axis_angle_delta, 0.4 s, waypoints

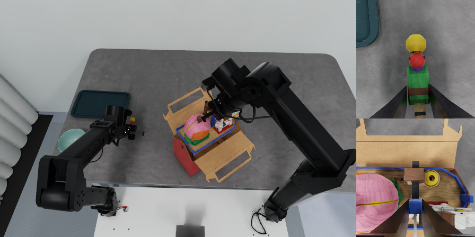R 252 -72 301, 35 23 -91, 57 -82 1, 12. L 306 266 49, 48 -9 -87, -17 -98 0, 23. Camera -137 34 872, 53 2 -85, 3 -100 -1

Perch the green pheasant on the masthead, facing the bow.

right position: -0.3 0.2 -0.1; rotation: 0.72 0.57 0.40 0.9; gripper: 0.0
left position: 0.1 0.0 0.2; rotation: 0.04 -1.00 -0.01 0.8; gripper: 1.1
